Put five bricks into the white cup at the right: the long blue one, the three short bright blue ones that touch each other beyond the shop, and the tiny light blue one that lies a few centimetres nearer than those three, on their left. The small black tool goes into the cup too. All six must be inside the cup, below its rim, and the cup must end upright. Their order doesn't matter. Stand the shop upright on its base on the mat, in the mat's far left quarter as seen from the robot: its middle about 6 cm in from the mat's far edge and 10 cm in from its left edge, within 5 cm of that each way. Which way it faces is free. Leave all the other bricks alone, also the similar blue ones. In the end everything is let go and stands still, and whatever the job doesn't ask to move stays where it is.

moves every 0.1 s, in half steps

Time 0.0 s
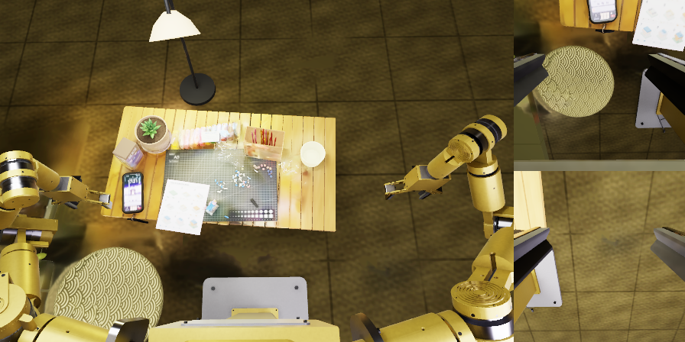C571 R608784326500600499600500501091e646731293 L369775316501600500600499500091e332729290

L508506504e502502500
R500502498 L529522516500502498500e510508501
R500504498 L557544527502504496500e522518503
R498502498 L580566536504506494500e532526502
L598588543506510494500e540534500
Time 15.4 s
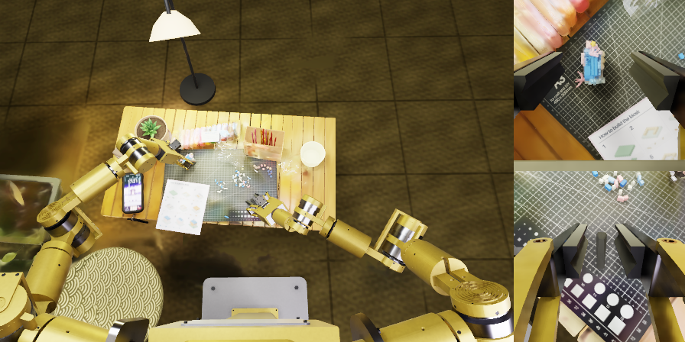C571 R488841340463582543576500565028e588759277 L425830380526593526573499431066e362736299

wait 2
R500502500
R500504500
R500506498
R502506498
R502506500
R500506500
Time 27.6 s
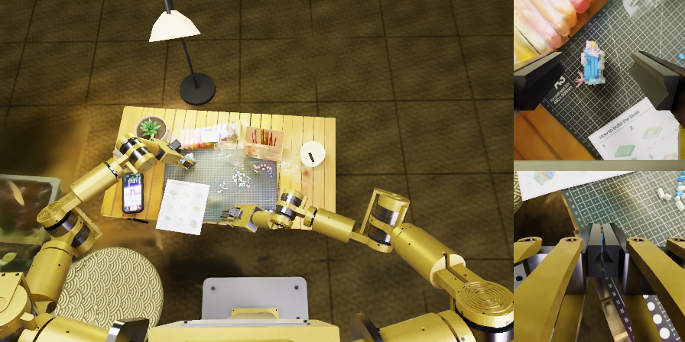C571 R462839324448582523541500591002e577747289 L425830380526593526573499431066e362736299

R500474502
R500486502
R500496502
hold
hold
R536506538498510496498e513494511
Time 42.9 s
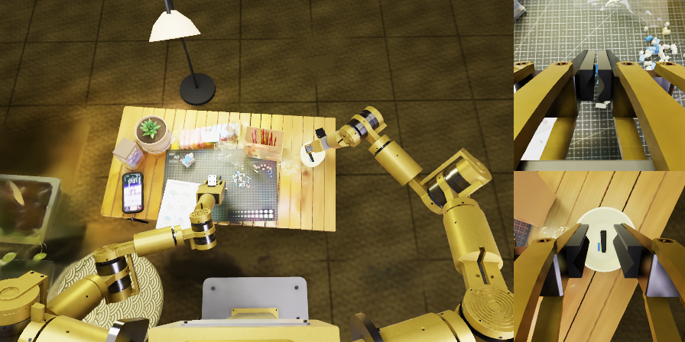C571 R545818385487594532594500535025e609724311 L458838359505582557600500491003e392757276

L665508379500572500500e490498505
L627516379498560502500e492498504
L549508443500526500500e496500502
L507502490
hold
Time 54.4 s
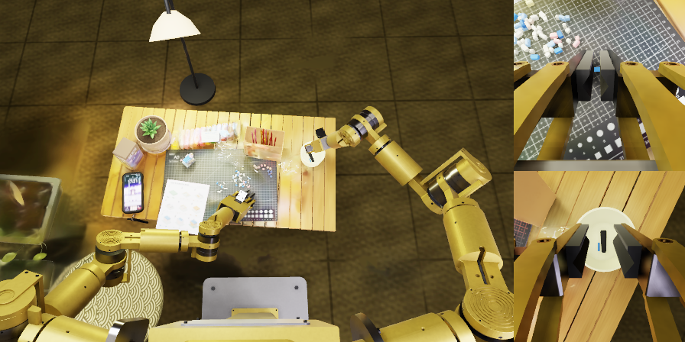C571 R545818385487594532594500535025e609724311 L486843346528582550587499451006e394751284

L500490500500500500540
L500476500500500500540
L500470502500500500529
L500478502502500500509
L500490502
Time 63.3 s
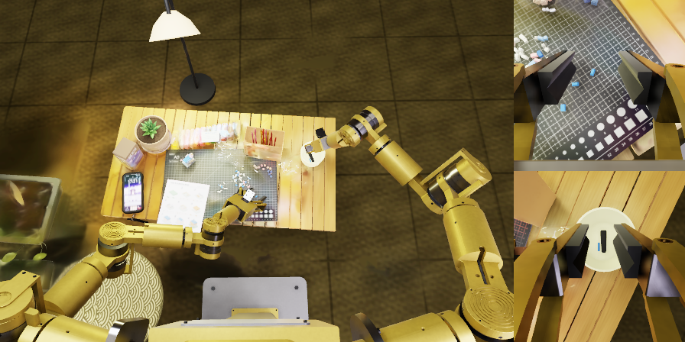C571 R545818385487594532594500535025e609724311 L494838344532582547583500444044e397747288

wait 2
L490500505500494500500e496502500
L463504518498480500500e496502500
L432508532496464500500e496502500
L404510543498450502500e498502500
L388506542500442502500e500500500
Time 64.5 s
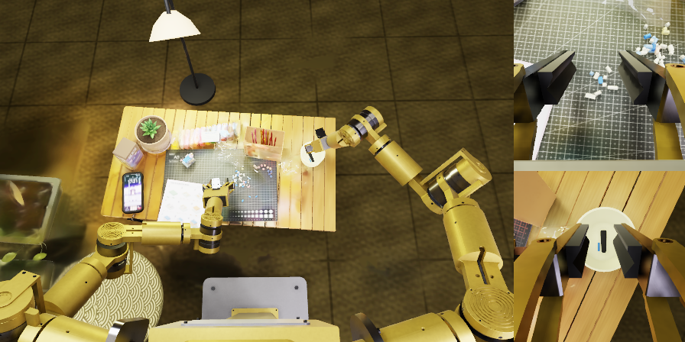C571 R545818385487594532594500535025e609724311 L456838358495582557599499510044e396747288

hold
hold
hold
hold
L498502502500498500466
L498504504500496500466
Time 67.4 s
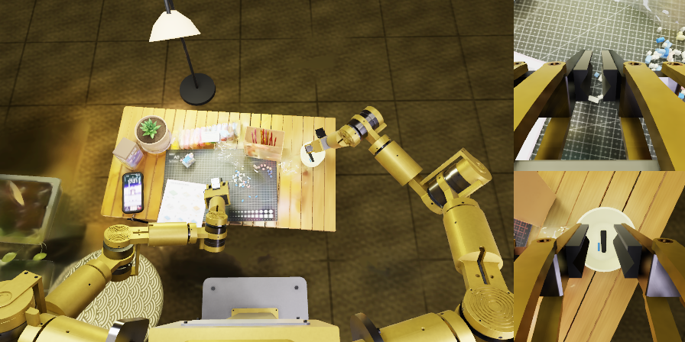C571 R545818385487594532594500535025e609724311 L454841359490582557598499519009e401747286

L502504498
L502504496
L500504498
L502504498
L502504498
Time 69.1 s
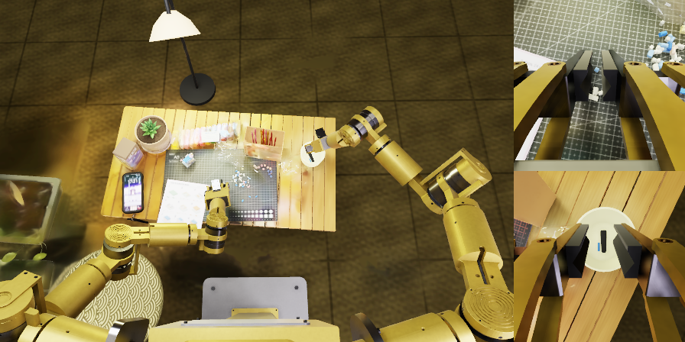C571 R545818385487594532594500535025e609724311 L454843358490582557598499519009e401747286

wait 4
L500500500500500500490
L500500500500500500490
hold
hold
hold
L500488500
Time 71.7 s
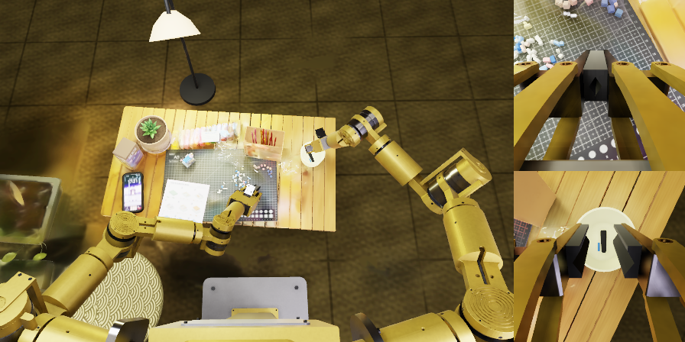C571 R545818385487594532594500535025e609724311 L492840351524582552591499459000e406738293

hold
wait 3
L502500500500500500540
L502500500500500500540
L500500500500500500536
L498500500500500500516
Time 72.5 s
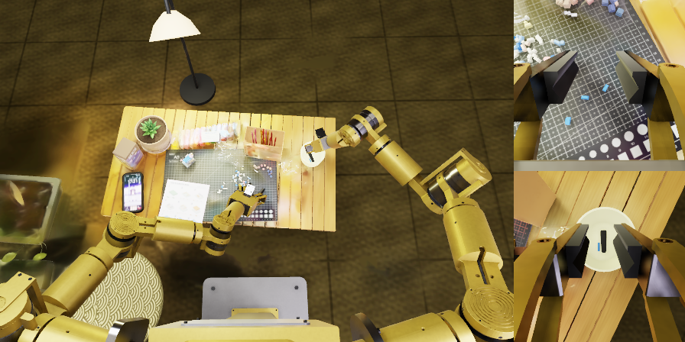C571 R545818385487594532594500535025e609724311 L492840351524582552591500459041e406739293

L500500502
hold
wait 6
L468500500500490500500e482514497
L407498509500470500500e447536487
L391498510498468500500e441540485
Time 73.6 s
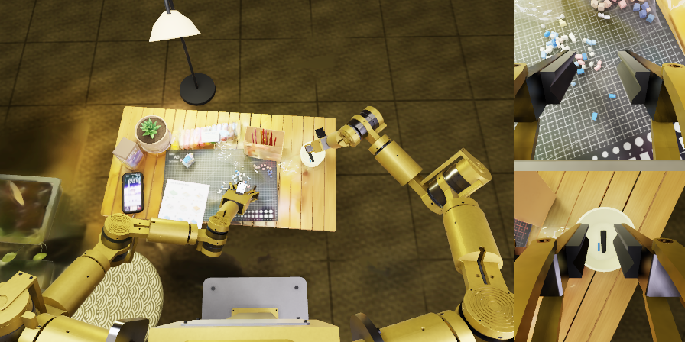C571 R545818385487594532594500535025e609724311 L481838354516581556596501471042e401741292

L440504501498484500500e464522490
L484506499
hold
hold
hold
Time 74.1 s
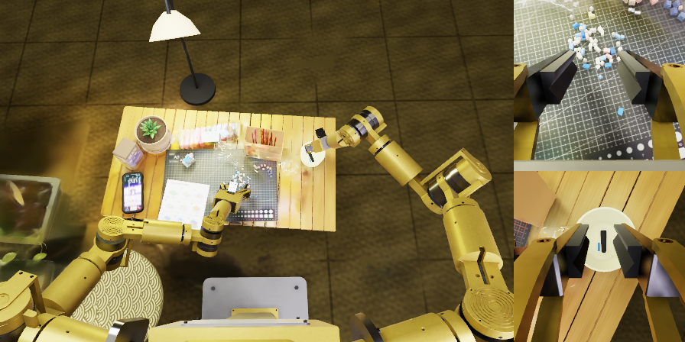C571 R545818385487594532594500535025e609724311 L475839354514582556597501476042e397744291

L502502498498506500479
L502504496498512500479
L498504500500514500486
L494506502502514500500
L494504502500512500500
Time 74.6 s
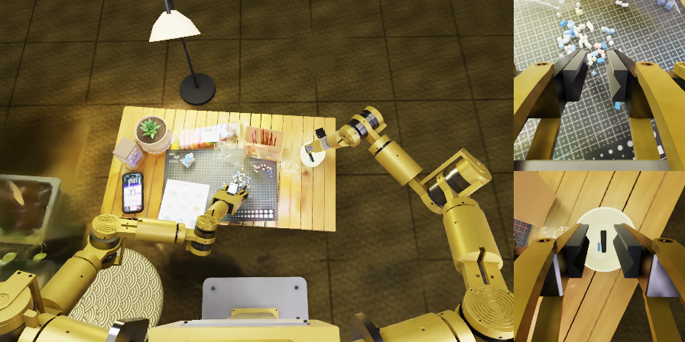C571 R545818385487594532594500535025e609724311 L477840353521582553594500465020e392744292

L494504500500512500500
L496504502500512500500
L496506502500514500500
L496504502502514500500
L494504502500512502500
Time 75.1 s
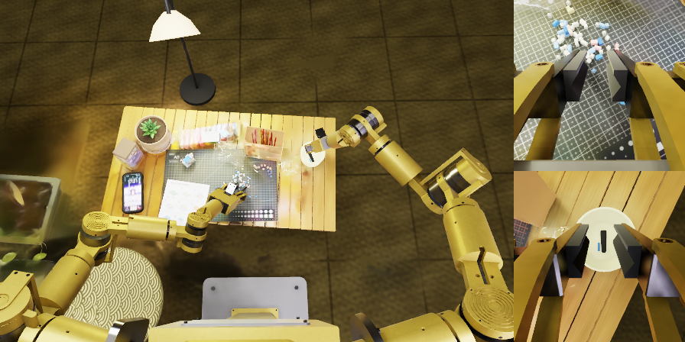C571 R545818385487594532594500535025e609724311 L477841352527582550588499453020e386743294

L496504502
L498500504
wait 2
L498500500
L498502500
L496504500
L496504498
L498504498
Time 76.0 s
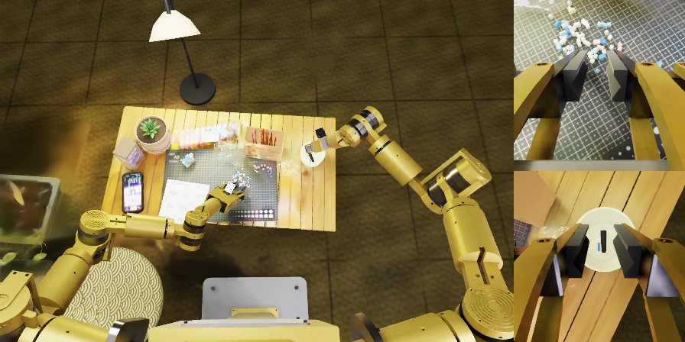C571 R545818385487594532594500535025e609724311 L476841353528582550587500451020e385743295

L502506498
L502506498
L502506500
L500506500
L500504498
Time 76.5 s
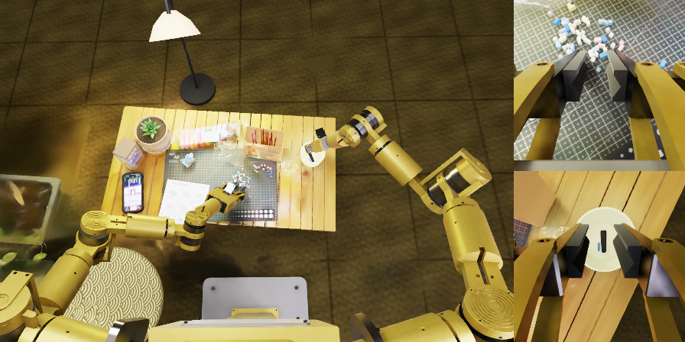C571 R545818385487594532594500535025e609724311 L476842353528582550587500451020e385743294

L502504498
L502504498
hold
hold
hold
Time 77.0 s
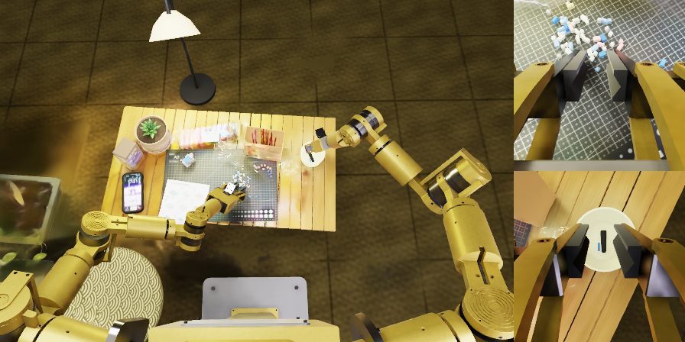C571 R545818385487594532594500535025e609724311 L476843353528582550587500451020e386743294

L500500500500500500480
L500500500500500500480
L500500500500500500490
hold
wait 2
L500488500
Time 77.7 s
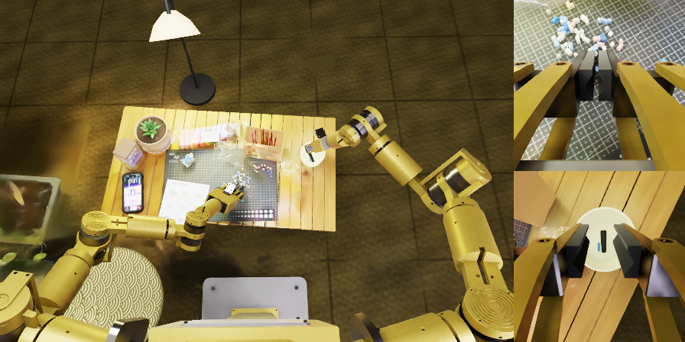C571 R545818385487594532594500535025e609724311 L476843353528582550587500451003e386743294

L500476500
L500472498
L502478502
L500490504
L500496502
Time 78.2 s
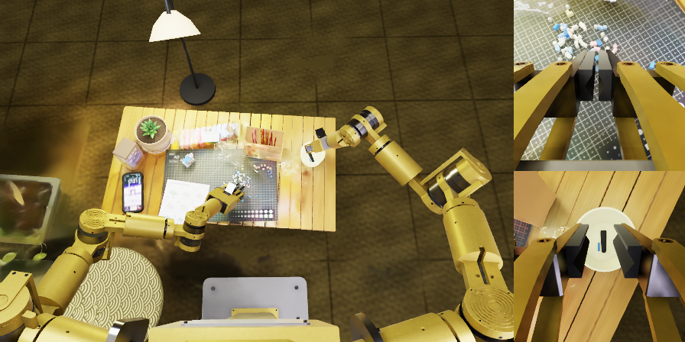C571 R545818385487594532594500535025e609724311 L476839352528582550587500451003e386742295

hold
hold
L522504499e522498499
L566512496e572492494
L604508494e611484488
L594494495e595484485
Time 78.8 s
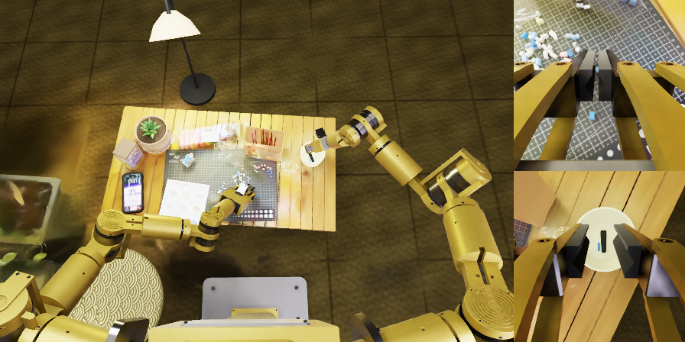C571 R545818385487594532594500535025e609724311 L489841351527582549588500452003e398740294

L550490497e546490493
L518496497
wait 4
L500502498
L500504498
L502504498
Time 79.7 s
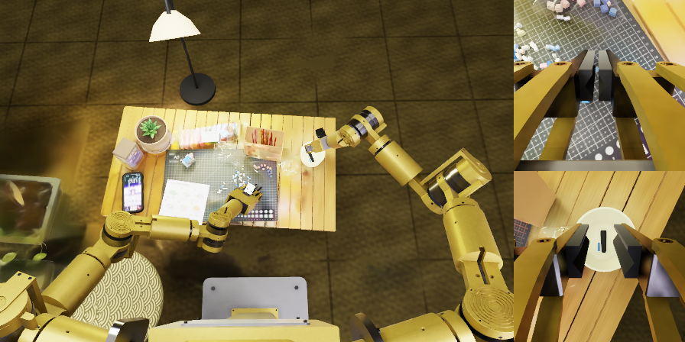C571 R545818385487594532594500535025e609724311 L493840352528582550587500451003e403739293

L502506498
L502506498
L500506498
L500504498
L502504498
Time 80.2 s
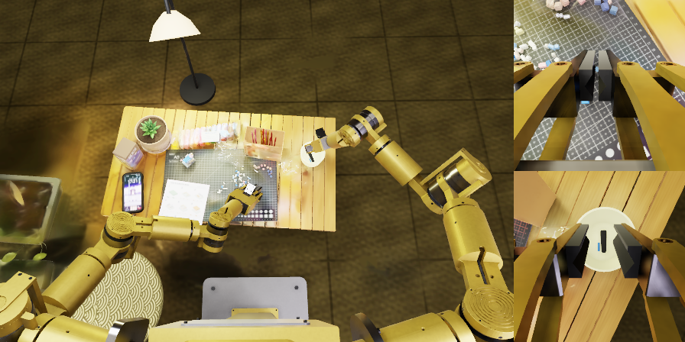C571 R545818385487594532594500535025e609724311 L493841352528582550587500451003e404740293

L502506498
L502506496
L500506496
L500506498
L500504498
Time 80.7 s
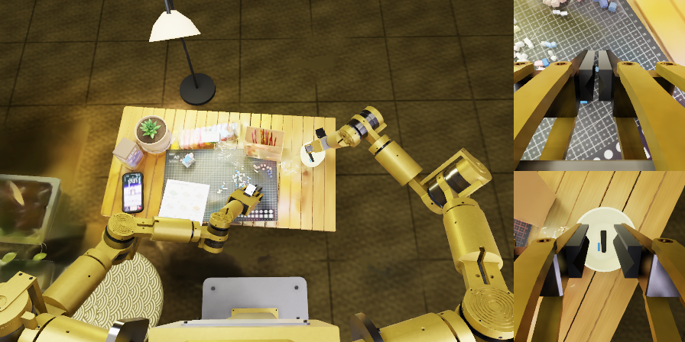C571 R545818385487594532594500535025e609724311 L493842351528582550587500451003e404740292

hold
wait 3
L500488500500500500540
L502476500500500500540
L502472500500500500534
L500478502500500498515
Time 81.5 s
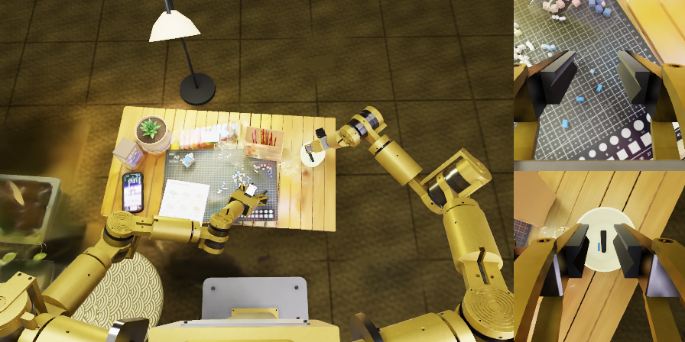C571 R545818385487594532594500535025e609724311 L494839350528582550587500451043e404739293

L500490504
hold
hold
hold
L486500503500492500500e498504496
L445504509498472502500e491516489
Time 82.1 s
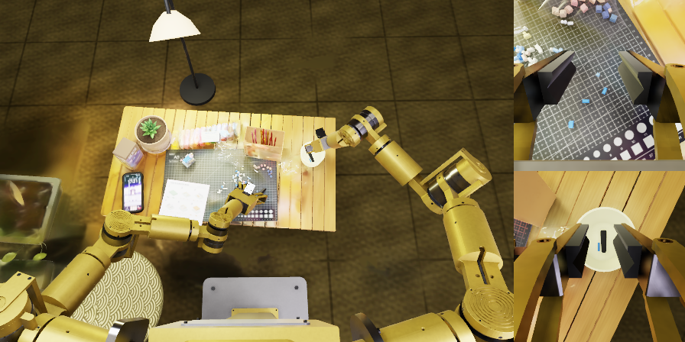C571 R545818385487594532594500535025e609724311 L491838352525582551590500457044e402739293

L397508512498452502500e479528483
L367510507498440500500e469536478
L352508502500436500500e465536474
L370504497500444500500e471532476
L414504495500464500500e481520483
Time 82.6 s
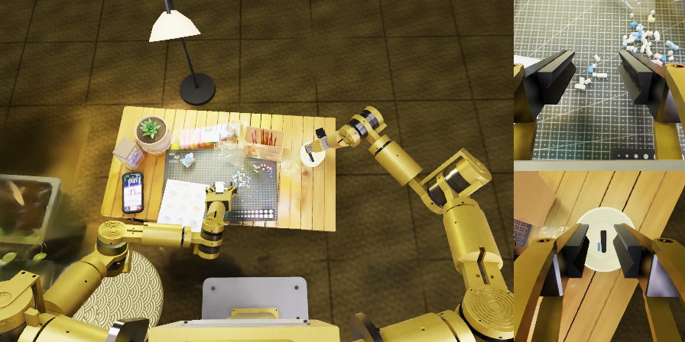C571 R545818385487594532594500535025e609724311 L458838354496582557600500507044e397747288

L468504494500488500500e490508493
L494502496
hold
hold
hold
L502484500e502496504
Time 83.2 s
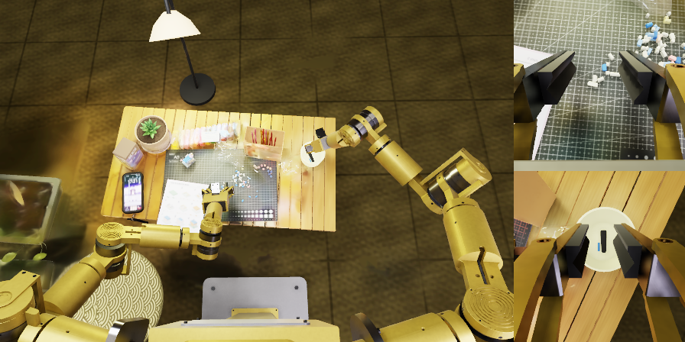C571 R545818385487594532594500535025e609724311 L456838353494582557599500510044e395747288

L506440502e499488514
L508394502e499478524
L506366504e498472530
L502374502e501474526
L502412502e501480518
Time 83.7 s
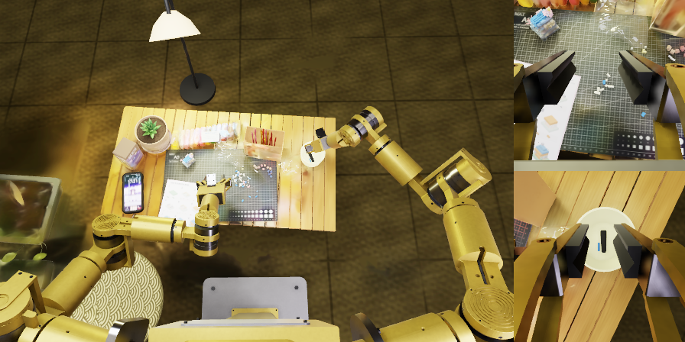C571 R545818385487594532594500535025e609724311 L455812353494582557599501510044e395743293

L502464502e502490508
L502492500
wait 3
Le500500500
L498504500498502502500e498500500
L496508498496504504500e498500500
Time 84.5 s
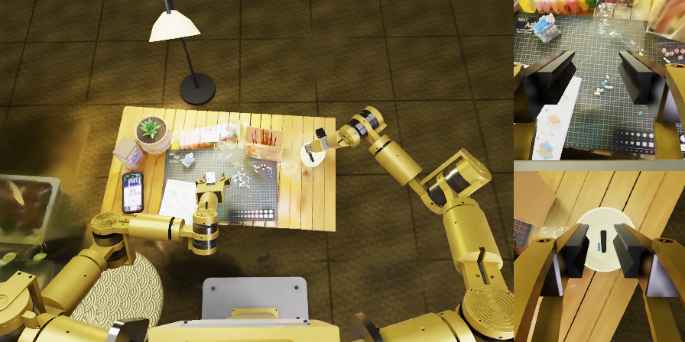C571 R545818385487594532594500535025e609724311 L455809353494582556600501509044e394742294

L494512498494508506500e496502500
L492518498492510506500e492502500
L490522495492512508500e492502502
L488524495489514509500e492502502
L488528493487516509500e490502499
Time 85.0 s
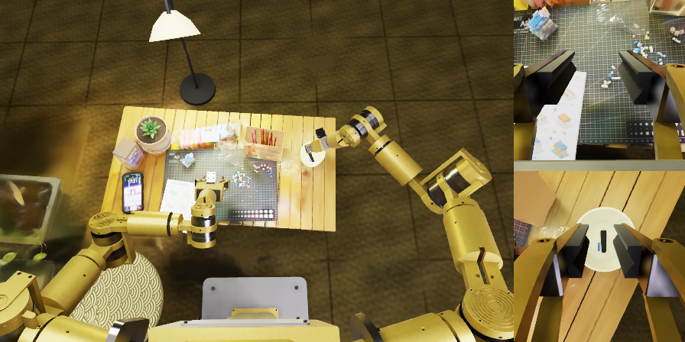C571 R545818385487594532594500535025e609724311 L454814352495587550600509496044e393742294

L488530491485518509500e488504499
L487532489483520509500e486504499
L487534489484522507500e484504499
L487534489484524507500e482504499
L485534487484524507500e484504499
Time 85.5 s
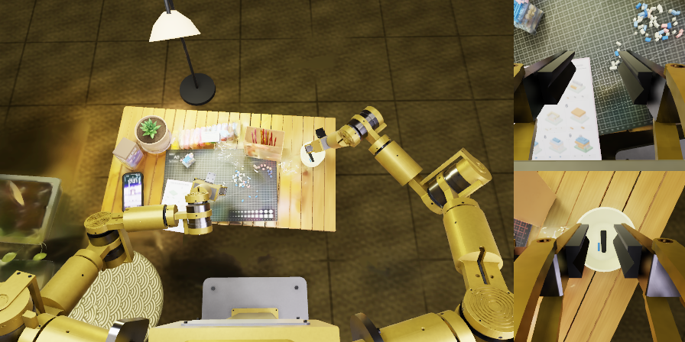C571 R545818385487594532594500535025e609724311 L451823349497593537595514472044e390743294

L489536485482526505500e484504499
L489534485482528503500e482504499
L491532485482528501500e480504499
L491532485484528499500e480504499
L495530486486530497500e480506497
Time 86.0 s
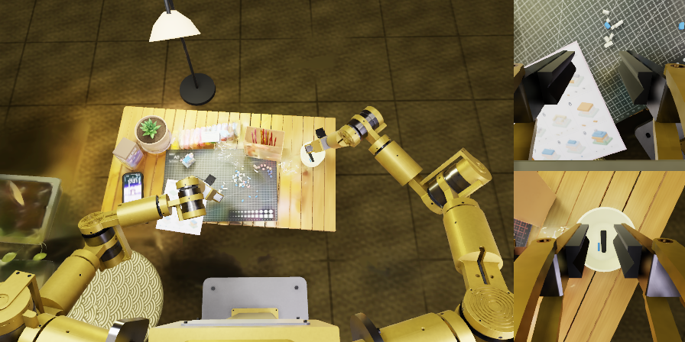C571 R545818385487594532594500535025e609724311 L450831345504598522582509443044e385744294

L495528486486530495500e480506497
L497524486486530493500e482504497
L499522488486530491500e482504497
L503520490491530489500e482504497
L502516492493528488500e480504497
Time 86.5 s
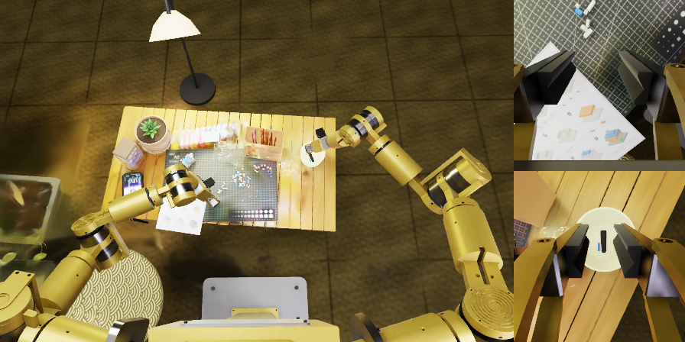C571 R545818385487594532594500535025e609724311 L451837341517598508560496420044e381745293

L502514494493528486500e480504497
L504512498495528486500e482504497
L504510500499526486500e484504497
L506506502501524484500e482504497
L506504504501522484500e482504497
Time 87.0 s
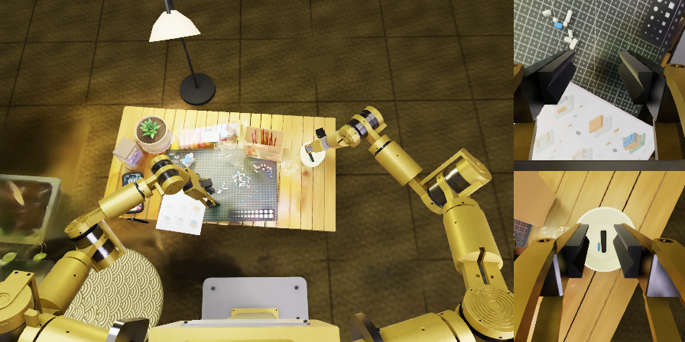C571 R545818385487594532594500535025e609724311 L453839341532595499535487407044e376746293

L506502508503520484500e484502497
L505500510505520482500e482504497
L503498512505518484500e484504495
L501498514507516486500e486502497
L503496514509514484500e484502495
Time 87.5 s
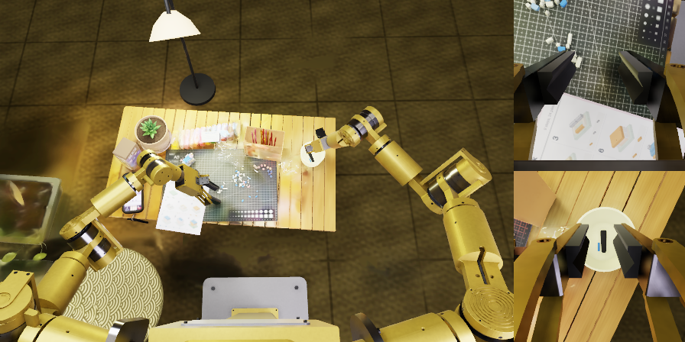C571 R545818385487594532594500535025e609724311 L455839344546589497515489402044e373746292

L499496516509512486500e484504495
L499498516509512488500e490502497
L501496516509510488500e492500498
L499496514507508490500e492502498
L497496514506506492500e492500498
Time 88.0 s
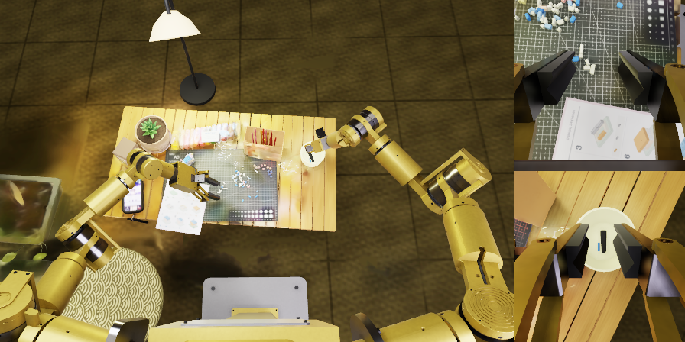C571 R545818385487594532594500535025e609724311 L456837347555584499503496400044e370747291

L499496512506504494500e492502498
L498498508504504496500e494502498
L498498506504502496500e496500498
L500498504e496502498
Le500500500
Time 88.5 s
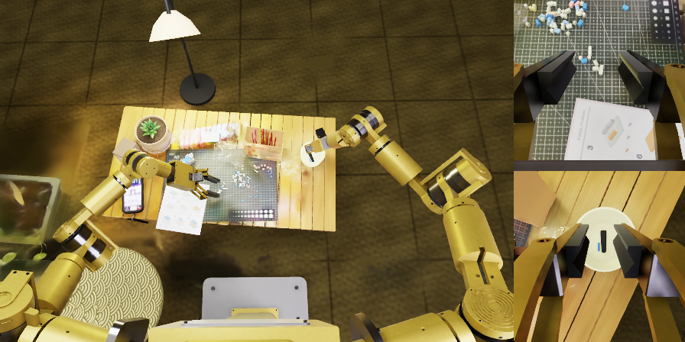C571 R545818385487594532594500535025e609724311 L455837349557582501502500400044e368747291

hold
hold
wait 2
L502506500500502500483
L504510502500502500483
L504510504500500500489
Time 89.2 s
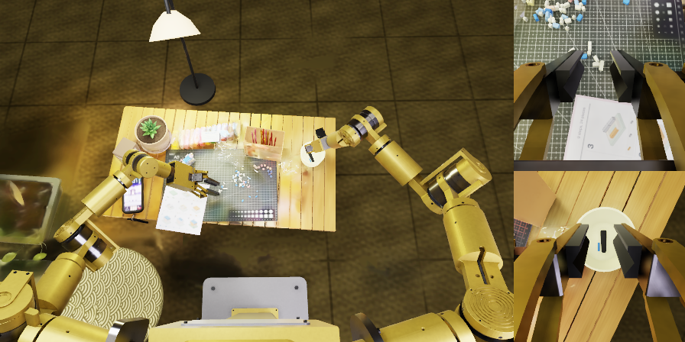C571 R545818385487594532594500535025e609724311 L454839350557582500501500400027e369747291

L506508502
L506506500
L504506502
L504506502
L504506502
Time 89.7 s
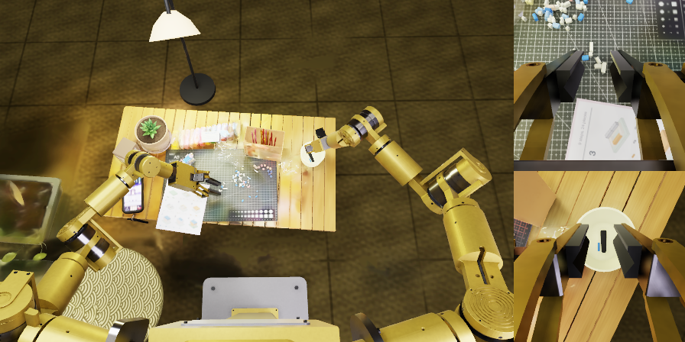C571 R545818385487594532594500535025e609724311 L456840350557582500501500400027e371747291

L504504500
L502504500
hold
L500504500
L500504498
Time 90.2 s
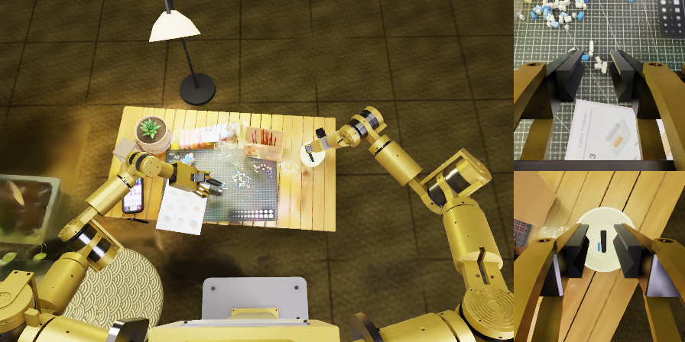C571 R545818385487594532594500535025e609724311 L456841350557582501501500400027e372747291

L502504498
L500504500
L500504498
L500506498
L500506498
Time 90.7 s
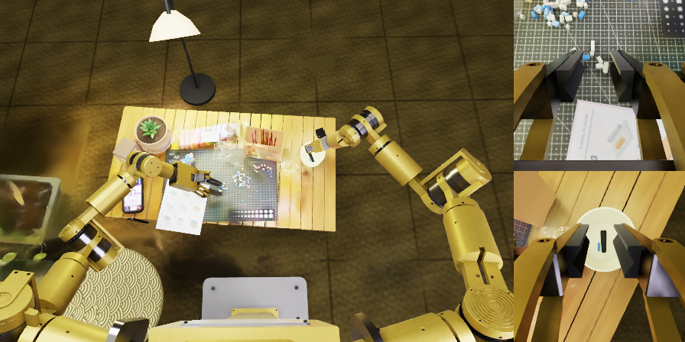C571 R545818385487594532594500535025e609724311 L456842351558582501501500400027e372747291

L500504498
L500504498
hold
hold
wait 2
L504502500
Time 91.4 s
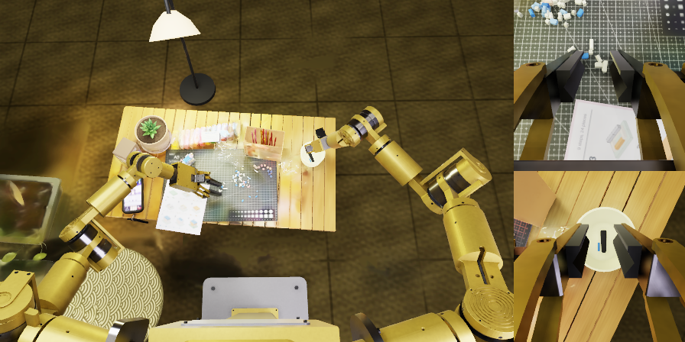C571 R545818385487594532594500535025e609724311 L456843350558582501501500400027e372747291

L508502500
L508500498
L504500502
L500500506
L500500506
